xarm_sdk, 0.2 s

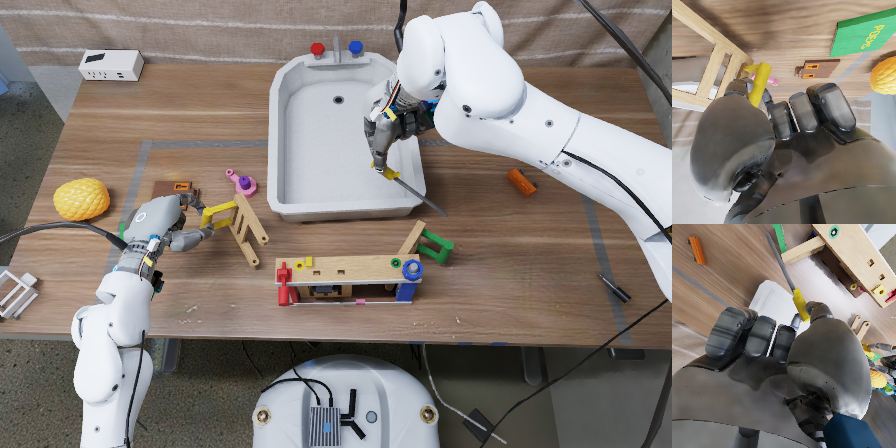R 565 -60 257, -40 -11 -91, -92 3 40, 14, tips -45 -150 231, -44 -170 231, -20 -142 134, 1 -143 131, 21 -149 123. L 550 262 104, 31 -32 -89, 86 50 11, 15, tips -62 153 217, -62 178 218, -32 149 122, -11 150 120, 9 156 112. Camera 158 9 845, 46 1 -89, -1 -100 -1
right.set_servo_cartesian([565.3, -59.5, 257.3, 156.2, -6.5, -89.3])
right.set_gripper_position(127)
right.move_thumb(-45.4, -149.9, 230.7)
right.move_index(-43.9, -170.5, 230.7)
right.move_middle(-19.9, -142.2, 134.3)
right.move_ring(1.1, -143.1, 130.9)
right.move_little(20.8, -148.5, 123.4)
left.set_servo_cartesian([550.5, 261.6, 104.1, 172.7, 25.6, 117.0])
left.set_gripper_position(138)
left.move_thumb(-62.4, 153.0, 216.8)
left.move_index(-62.3, 177.7, 217.9)
left.move_middle(-31.7, 149.1, 122.3)
left.move_ring(-10.6, 150.5, 119.6)
left.move_little(9.0, 156.4, 112.4)

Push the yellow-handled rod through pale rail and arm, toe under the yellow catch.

right.set_servo_cartesian([565.4, -31.8, 257.7, 154.9, -3.9, -90.2])
right.set_gripper_position(0)
right.move_thumb(-45.9, -149.1, 231.1)
right.move_index(-44.0, -170.7, 230.8)
right.move_middle(-19.9, -142.2, 134.2)
left.set_servo_cartesian([541.2, 240.5, 94.4, 174.3, 29.8, 119.2])
left.set_gripper_position(0)
left.move_index(-62.5, 178.1, 218.0)
